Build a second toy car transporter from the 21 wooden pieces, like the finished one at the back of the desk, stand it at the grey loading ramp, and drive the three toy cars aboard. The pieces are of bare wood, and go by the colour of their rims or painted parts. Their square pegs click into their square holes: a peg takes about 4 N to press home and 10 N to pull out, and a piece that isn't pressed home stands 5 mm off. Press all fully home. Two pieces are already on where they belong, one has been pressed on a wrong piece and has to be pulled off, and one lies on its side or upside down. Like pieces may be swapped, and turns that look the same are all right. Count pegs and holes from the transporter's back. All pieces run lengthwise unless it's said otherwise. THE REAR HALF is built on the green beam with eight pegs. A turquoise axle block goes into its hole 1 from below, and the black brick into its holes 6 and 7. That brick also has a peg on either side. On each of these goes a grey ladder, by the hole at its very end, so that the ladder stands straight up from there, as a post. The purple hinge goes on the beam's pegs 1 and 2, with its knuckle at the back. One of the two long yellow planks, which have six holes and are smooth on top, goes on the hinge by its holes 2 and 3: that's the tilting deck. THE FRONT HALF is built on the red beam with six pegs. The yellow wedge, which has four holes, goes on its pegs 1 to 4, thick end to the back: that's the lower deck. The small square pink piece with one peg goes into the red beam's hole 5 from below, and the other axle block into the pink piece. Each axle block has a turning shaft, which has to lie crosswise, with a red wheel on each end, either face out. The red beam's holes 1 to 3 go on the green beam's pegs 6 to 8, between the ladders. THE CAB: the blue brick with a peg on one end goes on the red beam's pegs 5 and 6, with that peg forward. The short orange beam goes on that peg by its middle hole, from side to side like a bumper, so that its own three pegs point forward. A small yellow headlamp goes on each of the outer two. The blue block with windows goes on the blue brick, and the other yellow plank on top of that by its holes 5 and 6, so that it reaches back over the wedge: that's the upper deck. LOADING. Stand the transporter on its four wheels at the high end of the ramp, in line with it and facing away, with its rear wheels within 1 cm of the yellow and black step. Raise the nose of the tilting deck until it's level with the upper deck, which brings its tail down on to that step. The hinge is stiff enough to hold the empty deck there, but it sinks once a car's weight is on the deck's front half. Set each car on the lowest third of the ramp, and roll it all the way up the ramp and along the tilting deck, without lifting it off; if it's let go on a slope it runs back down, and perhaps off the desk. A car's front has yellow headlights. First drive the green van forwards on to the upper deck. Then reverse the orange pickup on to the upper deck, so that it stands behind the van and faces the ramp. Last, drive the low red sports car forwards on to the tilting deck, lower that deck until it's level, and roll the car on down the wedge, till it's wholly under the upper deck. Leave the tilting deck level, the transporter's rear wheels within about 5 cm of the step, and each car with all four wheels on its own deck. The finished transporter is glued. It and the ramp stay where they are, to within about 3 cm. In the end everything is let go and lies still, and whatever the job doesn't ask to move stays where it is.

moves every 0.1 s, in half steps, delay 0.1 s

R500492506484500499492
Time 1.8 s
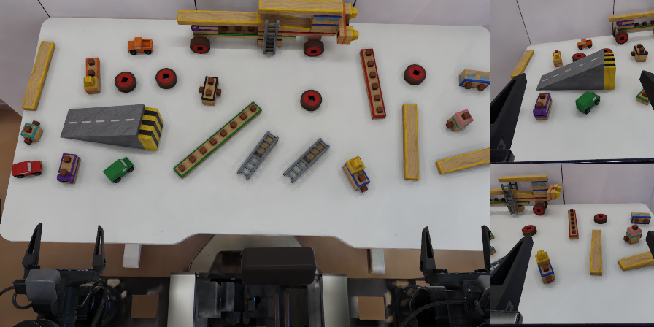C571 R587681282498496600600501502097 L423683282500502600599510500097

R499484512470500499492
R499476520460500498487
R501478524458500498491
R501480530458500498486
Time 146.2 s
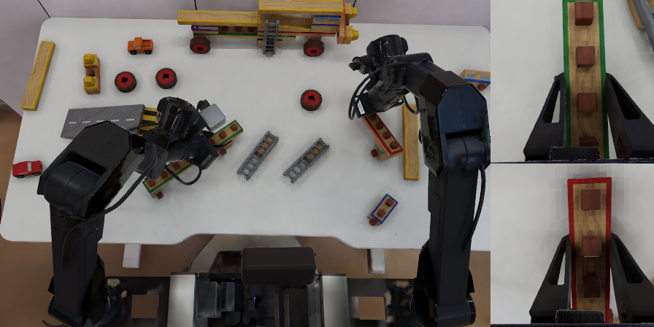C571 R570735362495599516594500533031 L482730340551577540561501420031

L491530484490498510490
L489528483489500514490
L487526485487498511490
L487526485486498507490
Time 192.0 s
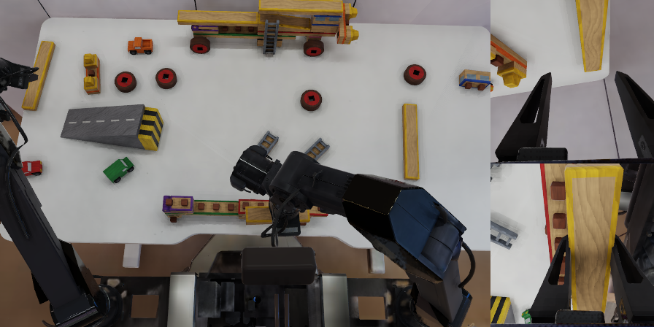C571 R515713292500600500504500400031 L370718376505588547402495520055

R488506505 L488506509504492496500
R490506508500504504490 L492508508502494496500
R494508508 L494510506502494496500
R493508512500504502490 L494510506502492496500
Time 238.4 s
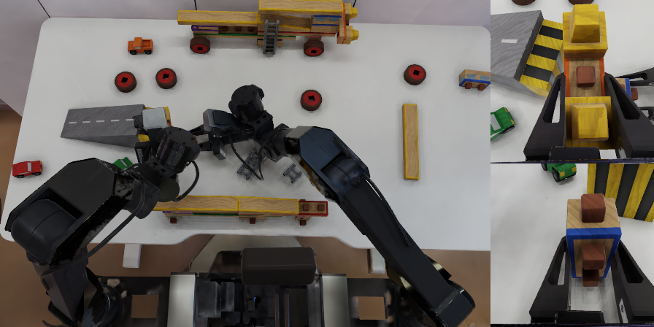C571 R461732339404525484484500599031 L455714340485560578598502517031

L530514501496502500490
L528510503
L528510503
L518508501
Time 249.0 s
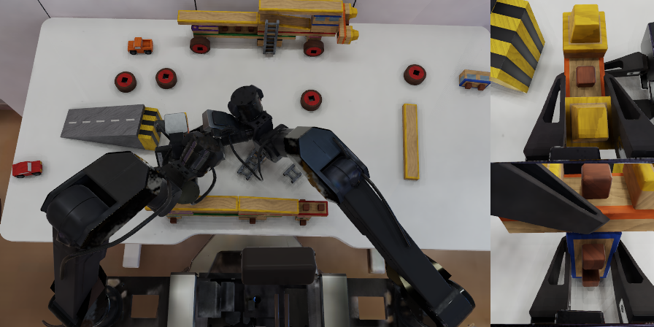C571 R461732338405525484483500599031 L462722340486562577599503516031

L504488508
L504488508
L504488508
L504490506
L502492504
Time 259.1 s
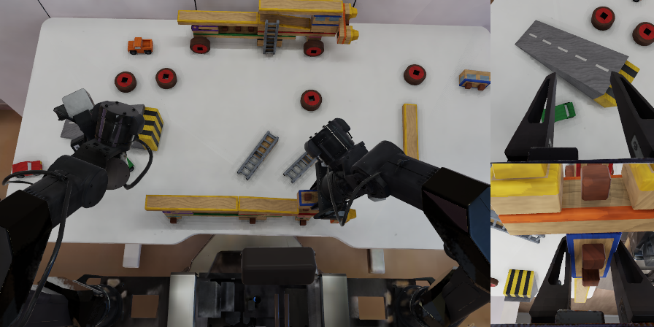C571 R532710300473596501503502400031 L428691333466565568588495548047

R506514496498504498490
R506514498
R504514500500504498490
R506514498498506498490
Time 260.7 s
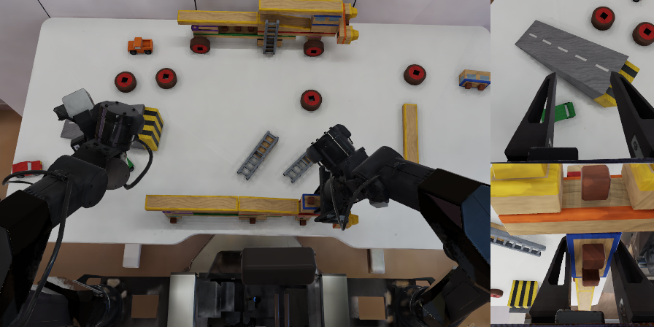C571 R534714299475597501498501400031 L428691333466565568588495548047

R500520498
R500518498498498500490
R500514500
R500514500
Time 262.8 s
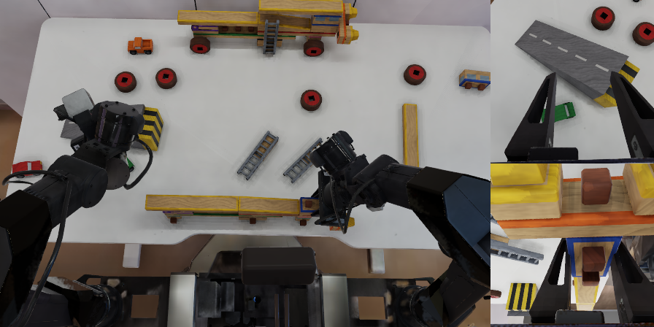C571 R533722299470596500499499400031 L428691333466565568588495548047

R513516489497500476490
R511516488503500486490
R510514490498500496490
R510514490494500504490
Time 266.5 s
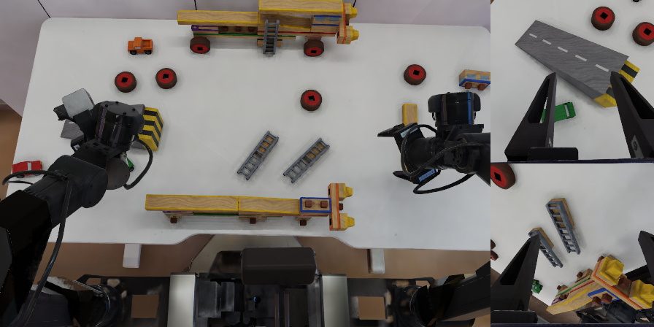C571 R572707325469590532545543422085 L428691333466565568588495548047

R551510532516490493500
R553512532516492491500
R558512537521486489500
R551512530514490491500
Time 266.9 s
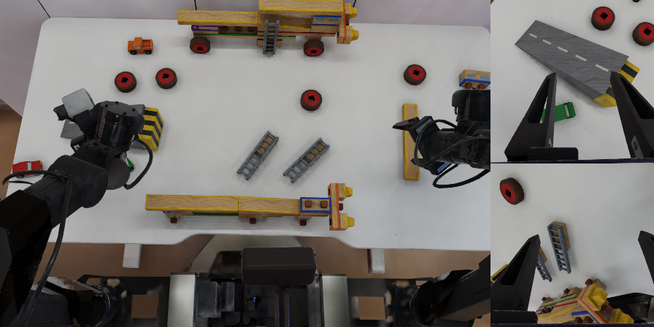C571 R582709332471587541556550434085 L428691333466565568588495548047

R551516530515490489500
R556514537519486485500
R549514530515492489500
R551516530513492487500
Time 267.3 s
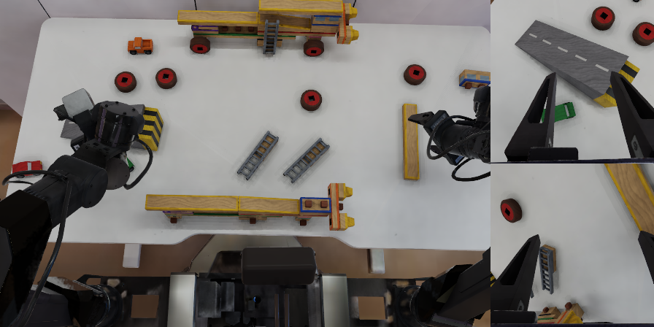C571 R592711338475584548566551445085 L428691333466565568588495548047

R554516536519486483500
R549516530515492487500
R549518528513492485500
R555520534515488479500
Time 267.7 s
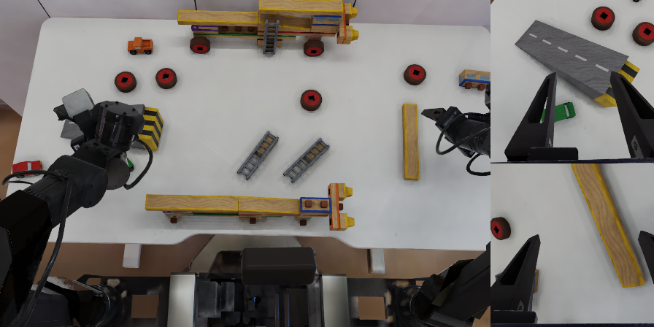C571 R601714344480581555576548457085 L428691333466565568588495548047

R547518528511492484500
R549520530511492482500
R556520537515488477500
R547518530513492483500
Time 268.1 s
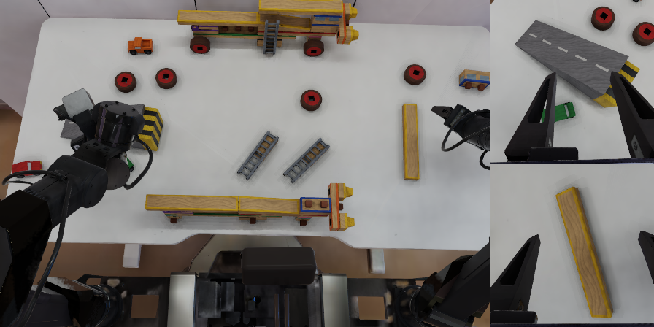C571 R610717350485578561586541469085 L428691333466565568588495548047

R549524526509494482500
R555524534511490476500
R547518530509494480500
R547524528507494480500
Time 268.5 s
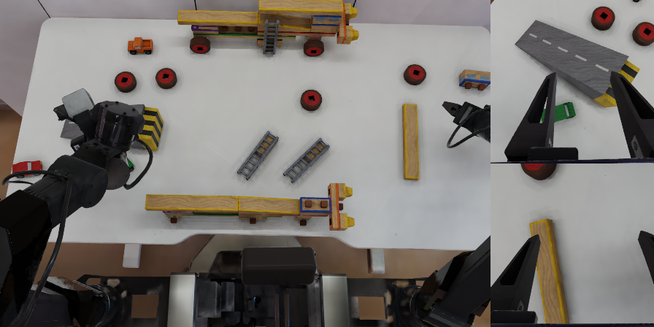C571 R620721356492574567593530477085 L428691333466565568588495548047

R553526534509490474500
R547520530509494478500
R541526522505496482500
R537522524507496480500
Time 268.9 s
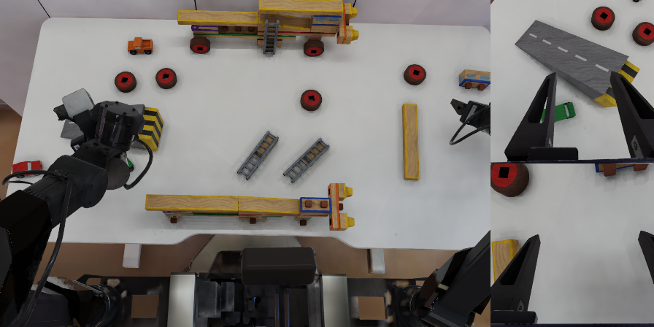C571 R628725362499571570597517484085 L428691333466565568588495548047

R539518526507496482500
R529522517503496486500
R523516517502498490500
R517512517502500492500
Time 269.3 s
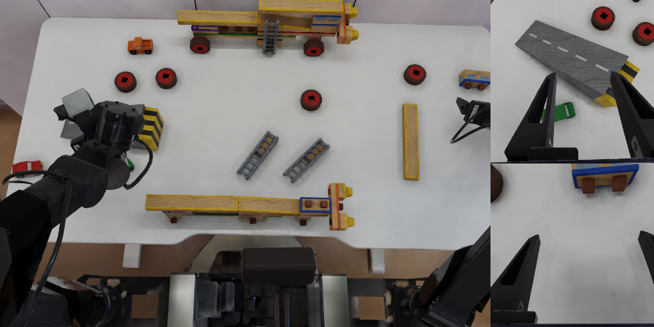C571 R634728366504568573599507488085 L428691333466565568588495548047

R513510515
R509510514502500496500
R509508514502498496500
R507508512500498494500
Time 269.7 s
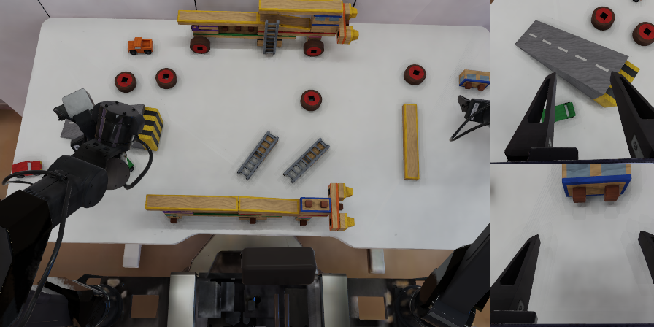C571 R637730368506567574599503489085 L428691333466565568588495548047

R509508512
R506506508
R502504504
hold
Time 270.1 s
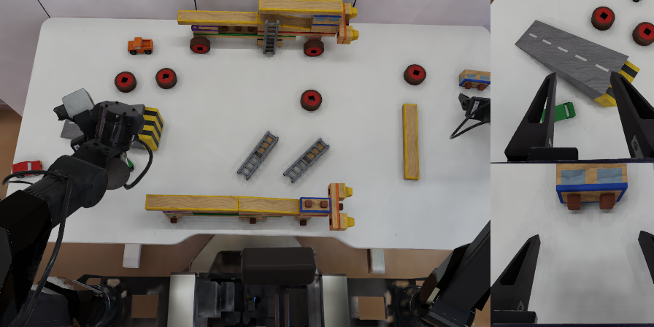C571 R638731370507567574599501489085 L428691333466565568588495548047

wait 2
R505510524
R508520544500502498500
R504518536
R497518532
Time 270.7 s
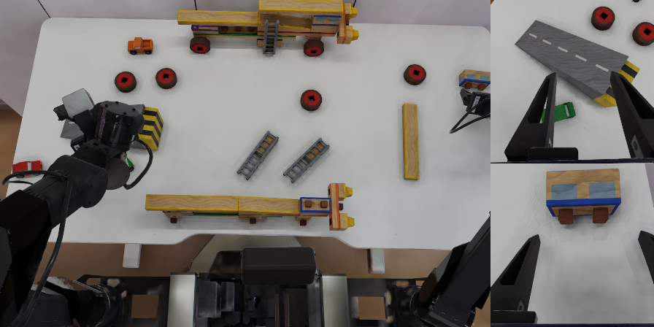C571 R640733375509567574599500488085 L428691333466565568588495548047

R498514534
R502510538
R499514528
R497510522
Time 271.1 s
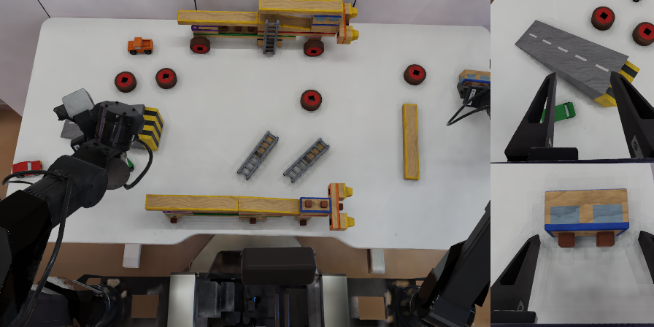C571 R641735380509567574599500488085 L428691333466565568588495548047

R497506518
R497504518
R497506516
R495506514
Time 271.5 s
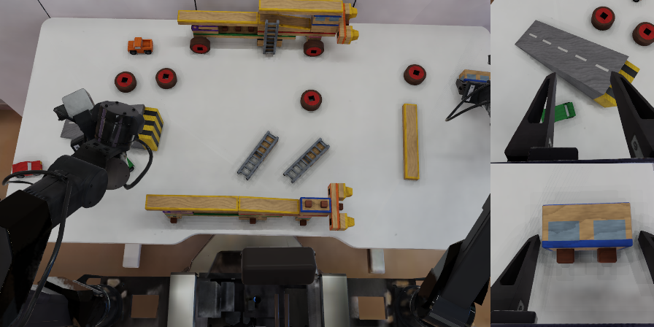C571 R641737384509567574599500488085 L428691333466565568588495548047

R495506514
R495506514
R496504508500502502460
R496502504500502502460
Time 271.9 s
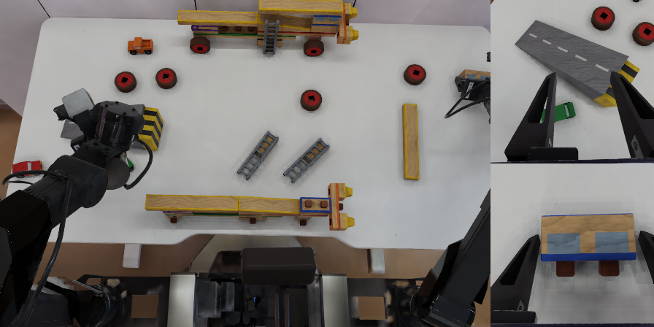C571 R641738386509567574599500488078 L428691333466565568588495548047

R496500502500500500460
R496500502500498500460
R496500502500498500460
R496500502500500500460
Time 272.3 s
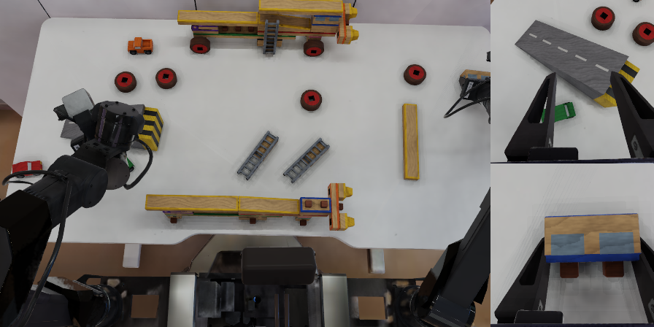C571 R641738386509567574599501487063 L428691333466565568588495548047

hold
R496500502
hold
hold
hold
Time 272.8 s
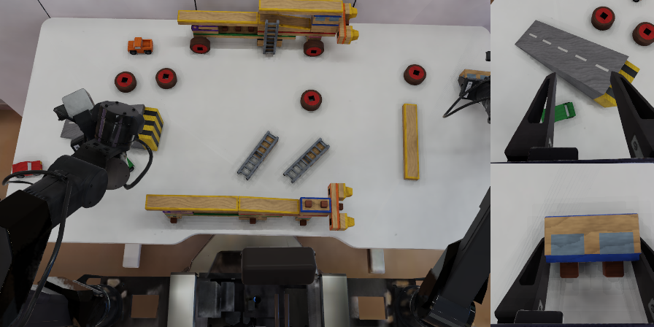C571 R641738386509567574599500487063 L428691333466565568588495548047

R496470494498500502490
R492442490496498504490
R475442469488498509490
R464448458481498511490
R464468458481496511490
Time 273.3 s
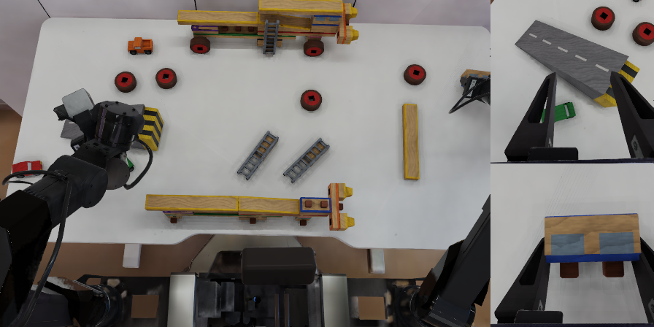C571 R638732381506573568599504487063 L428691333466565568588495548047

R460480456479496513490
R458484448477498515490
R464486456481498511490
R464480458482496509490
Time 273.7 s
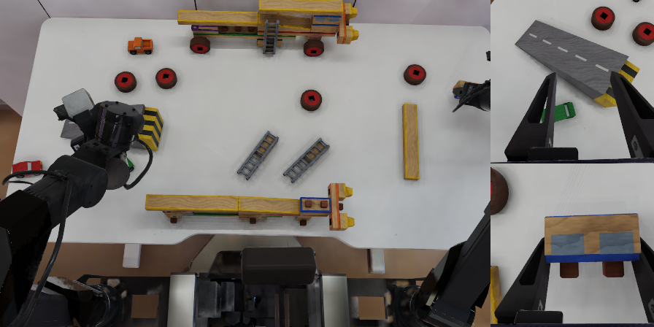C571 R630730372497583555599511488063 L428691333466565568588495548047

R458486448473496511490
R464488456478498509490
R464484460482498509490
R458486450475498511490
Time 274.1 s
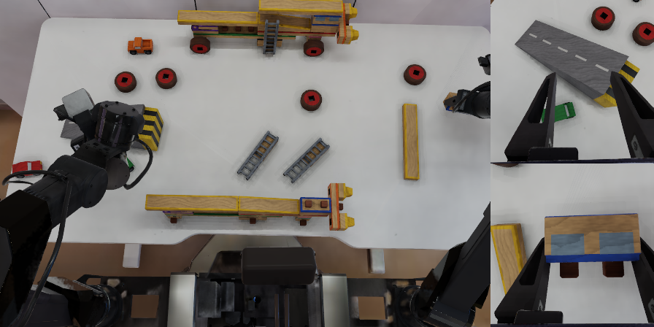C571 R623728362490591541598516488063 L428691333466565568588495548047

R466488456478498507490
R464488458480498505490
R460490448476498507490
R464492454478498507490
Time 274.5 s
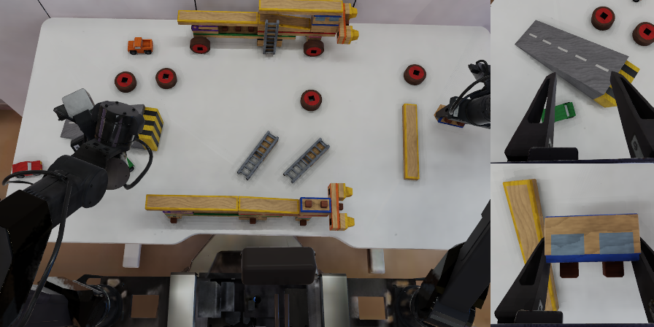C571 R615727353484595525597520486063 L428691333466565568588495548047

R464494454476498505490
R460494450474498505490
R462494456478498503490
R464494456478498503490
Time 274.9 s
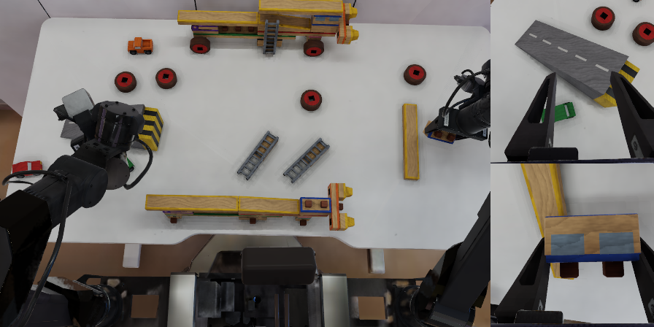C571 R607727343480598507596521483063 L428691333466565568588495548047

R458496446472498503490
R464498452476498503490
R462500452476496501490
R458500444470498501490
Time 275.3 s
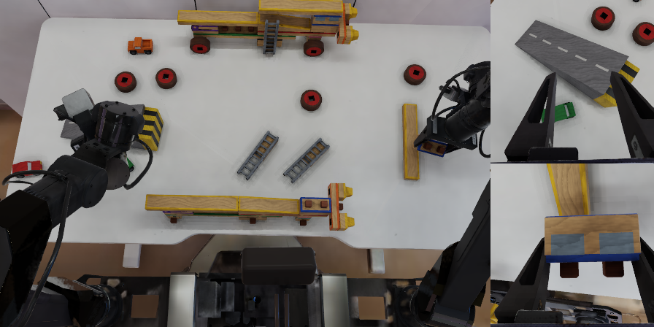C571 R600727334478597491596520481063 L428691333466565568588495548047

R462500450474496501490
R462502452474496499490
R459504442470498499490
R462504450474496501490
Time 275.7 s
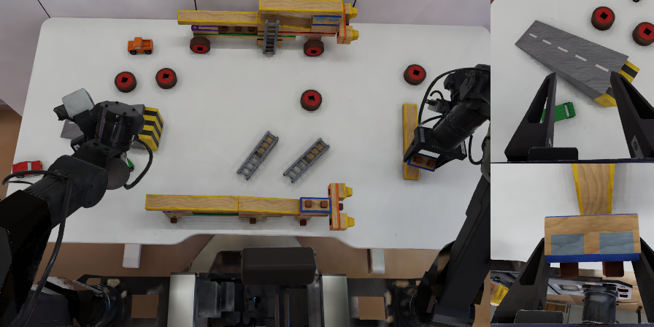C571 R593727324479594473596516479063 L428691333466565568588495548047

R464506450474496499490
R460506444470498497490
R462506448474496497490
R462508448474494497490
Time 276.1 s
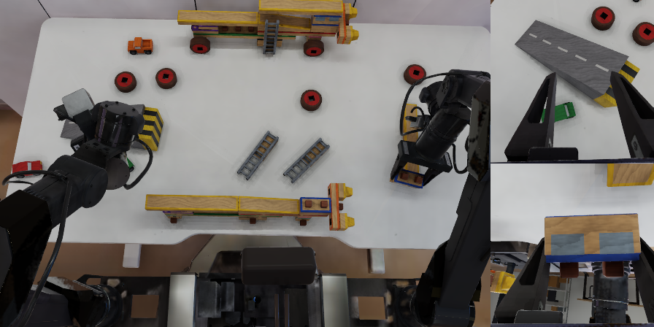C571 R586728314480588456597511478063 L428691333466565568588495548047

R462508446470496495490
R464508450472496495490
R470514459478496497490
R476516465482498497490
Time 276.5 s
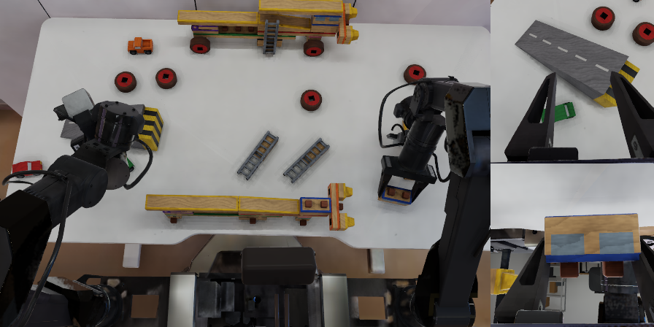C571 R579730305485580441598504480063 L428691333466565568588495548047

R479516471484498497490
R483516477488498497490
R489512483492500498490
R494512490
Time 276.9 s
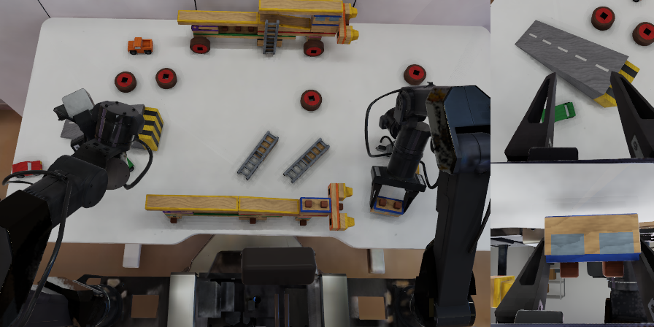C571 R575733300488574434598500481063 L428691333466565568588495548047

R498514496
R498514498
R498514498
R498516498
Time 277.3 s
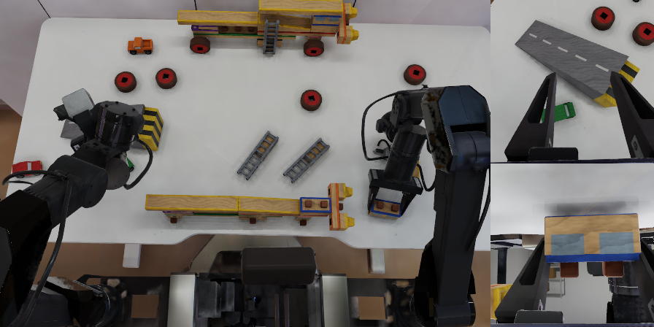C571 R575735299488574434598499481063 L428691333466565568588495548047

R498514498
R498506498
R500504498
R500504498
R498504498
R500504498
R500504498
R500504498
R500504498
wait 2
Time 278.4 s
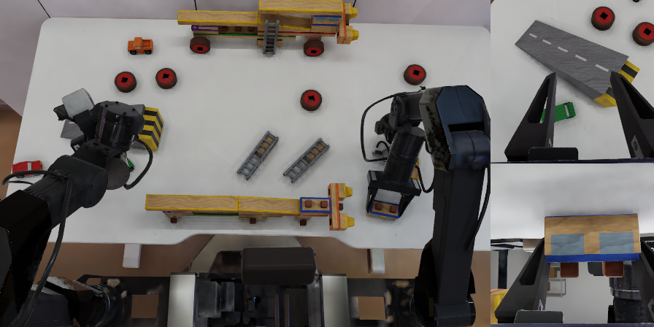C571 R575736299487573433598500481063 L428691333466565568588495548047

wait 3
R500504500500500500518
R500504500500500500518
R500502500500500500515
R500494500
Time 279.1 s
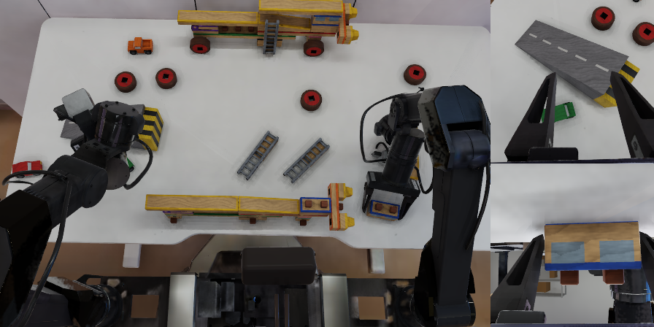C571 R575738299487573433598500480078 L428691333466565568588495548047

R500494502
R500494502
R500496502
R500466502
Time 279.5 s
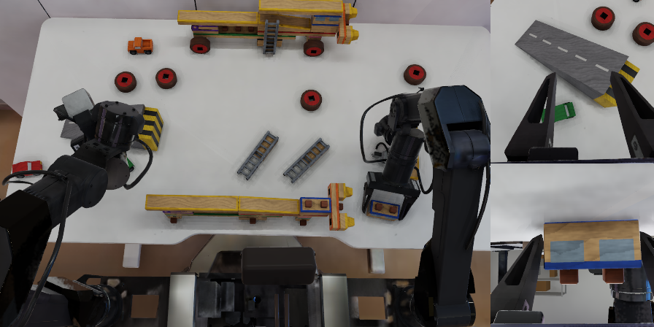C571 R575737298487573433598499480079 L428691333466565568588495548047

R500436502
R500424506506508490500
R500432506513518481500
R500452504515522477490
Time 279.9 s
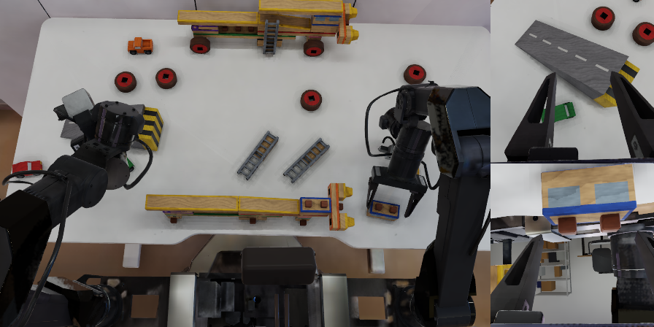C571 R575727299487574434597495476079 L428691333466565568588495548047

R502466502515522475490
R502478500513524475486
R500484502515526477491
R500486502515526479489
